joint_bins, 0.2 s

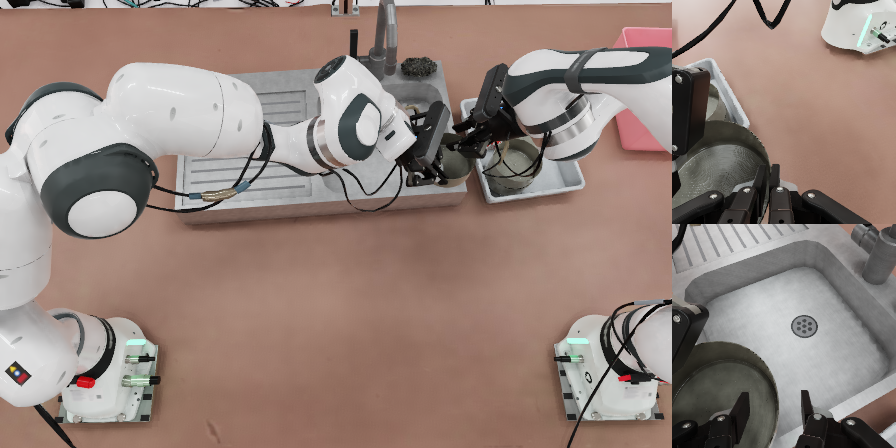R joints 21 0 12 -145 79 159 -107, 438 -224 175, 22 56 -80, 93 -37 1, 47. L joints -42 39 -21 -96 -48 151 97, 338 -185 176, -23 -67 -71, -92 38 -6, 8. Camera -99 33 1037, 36 1 -93, 0 -100 -1

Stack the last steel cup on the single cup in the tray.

128 129 128 128 126 128 128 135 128 128 128 128 128 128 128 0
